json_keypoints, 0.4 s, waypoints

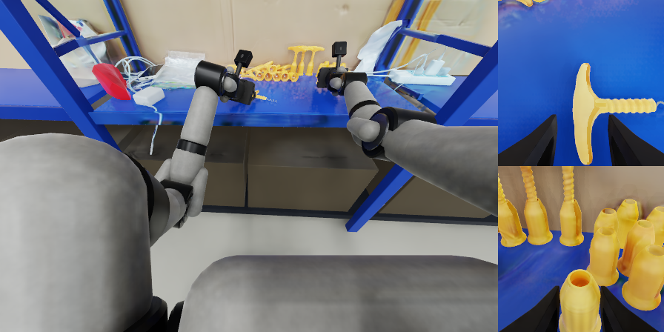R 834 -239 31, 97 6 -22, 7 -100 0, 29. L 684 62 16, 76 -44 -49, -51 -86 -1, 37. Base. Camera 64 62 279, 71 0 -71, 0 -100 0
{"right": {"points": [717.4, -247.2, 57.4, 832.6, -215.1, 31.3, 835.9, -263.8, 31.3]}, "left": {"points": [593.2, 114.4, 74.6, 669.4, 37.3, 15.7, 698.3, 86.1, 16.5]}, "base": [0.0, 0.0, 0.000]}

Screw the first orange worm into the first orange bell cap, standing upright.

{"right": {"points": [717.4, -247.1, 57.4, 833.3, -224.5, 31.3, 835.3, -254.1, 31.3]}, "left": {"points": [593.5, 114.4, 73.2, 679.0, 53.1, 14.5, 689.2, 70.4, 14.8]}, "base": [0.0, 0.0, -0.001]}
